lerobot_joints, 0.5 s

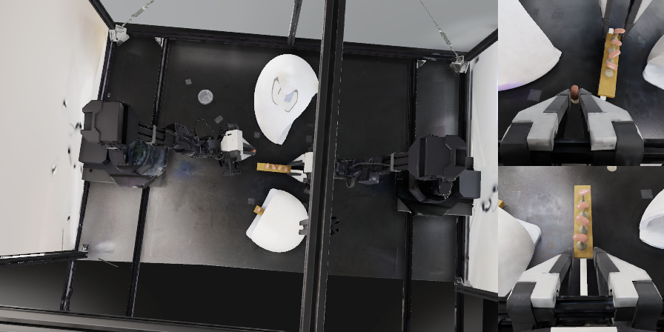R joints -1 15 51 3 -29 -4, 3 -31 38, 2 80 -60, 100 0 2, 23. L joints 4 1 61 -11 -23 6, 44 95 70, 12 -77 -63, -99 -17 1, 8. Camera -212 64 1488, 15 2 -99, 10 -100 -1
{"right_j1.pos": -1.1, "right_j2.pos": 14.8, "right_j3.pos": 50.6, "right_j4.pos": 2.5, "right_j5.pos": -29.3, "right_j6.pos": -3.5, "right_grip.pos": 38, "left_j1.pos": 4.3, "left_j2.pos": 0.6, "left_j3.pos": 61.1, "left_j4.pos": -10.5, "left_j5.pos": -22.6, "left_j6.pos": 6.2, "left_grip.pos": 13}

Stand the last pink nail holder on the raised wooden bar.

{"right_j1.pos": -1.1, "right_j2.pos": 14.8, "right_j3.pos": 50.6, "right_j4.pos": 2.5, "right_j5.pos": -29.3, "right_j6.pos": -3.5, "right_grip.pos": 0, "left_j1.pos": 1.2, "left_j2.pos": 2.2, "left_j3.pos": 58.3, "left_j4.pos": -4.0, "left_j5.pos": -20.9, "left_j6.pos": 2.1, "left_grip.pos": 0}
